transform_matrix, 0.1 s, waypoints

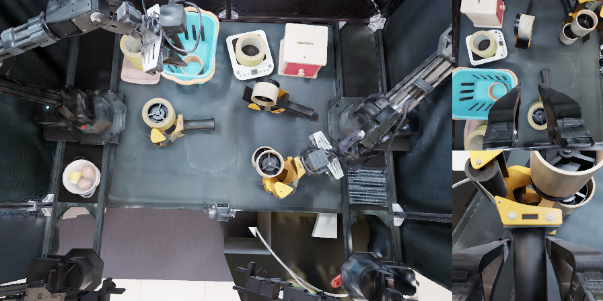R -162 -259 94, -23 53 -82, 91 42 1, 43. L 67 112 341, 1 -61 -79, -100 -4 1, 25. Camera -280 -4 959, 18 0 -98, 3 -100 0
right matrix: -0.349 0.907 -0.234 -0.162 0.737 0.420 0.529 -0.259 0.578 0.013 -0.816 0.094; gripper: 0.043
left matrix: 0.035 -0.999 0.012 0.067 -0.794 -0.035 -0.607 0.112 0.607 0.012 -0.795 0.341; gripper: 0.025

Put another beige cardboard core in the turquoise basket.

right matrix: -0.344 0.908 -0.237 -0.162 0.738 0.418 0.530 -0.259 0.581 0.008 -0.814 0.094; gripper: 0.032
left matrix: 0.030 -0.999 0.017 0.067 -0.796 -0.034 -0.604 0.112 0.605 0.005 -0.797 0.342; gripper: 0.024
